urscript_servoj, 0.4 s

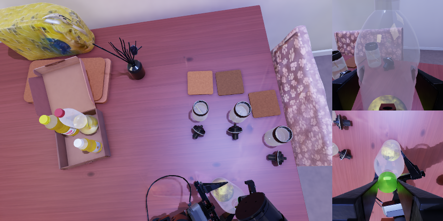R joints 41 86 103 -96 0 -60, 197 -134 260, 15 14 -98, -97 -17 -17, 31. L joints -66 110 36 73 -4 6, 213 -120 134, 49 -87 -2, -87 -48 -12, 75. Camera 298 -5 851, 25 12 -96, 1 -99 -12
servoj([0.7075, 1.4942, 1.8022, -1.6778, -0.0057, -1.0392]) # right
rq_move(164) # right
servoj([-1.1492, 1.9211, 0.6269, 1.2753, -0.0627, 0.0986]) # left
rq_move(38) # left

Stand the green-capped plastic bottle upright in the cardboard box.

servoj([0.7283, 1.5069, 1.8095, -1.6801, -0.0134, -1.0450]) # right
rq_move(255) # right
servoj([-1.1512, 1.9159, 0.6271, 1.2736, -0.0560, 0.0956]) # left
rq_move(157) # left
